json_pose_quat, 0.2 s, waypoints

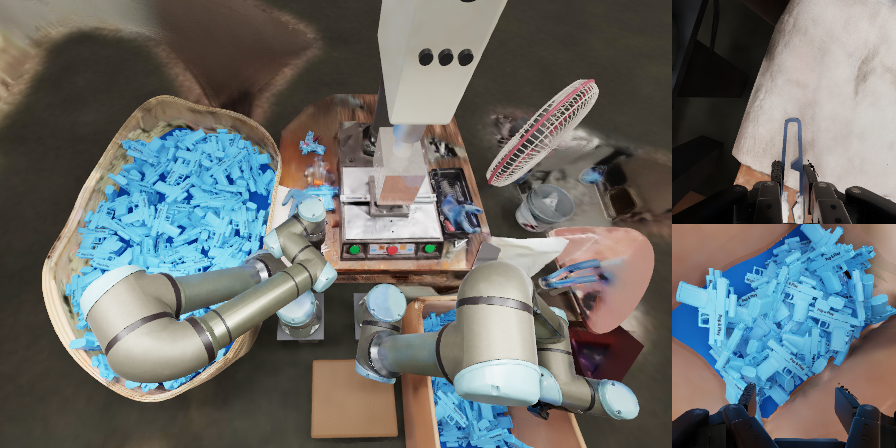R -244 -601 33, 0 0 -100, 75 -66 0, 67. L 224 85 62, 0 1 -100, 94 34 0, 20. Camera -191 32 1082, 46 -2 -89, -1 -100 2
{"right": {"position": [-0.244, -0.601, 0.033], "rotation": [0.000, -0.910, -0.415, -0.001], "gripper": 0.067}, "left": {"position": [0.224, 0.085, 0.062], "rotation": [0.002, -0.573, -0.819, -0.003], "gripper": 0.020}}

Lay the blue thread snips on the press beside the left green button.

{"right": {"rotation": [0.001, -0.910, -0.415, -0.001]}, "left": {"position": [0.228, 0.078, 0.121], "rotation": [0.000, -0.608, -0.794, 0.000], "gripper": 0.000}}
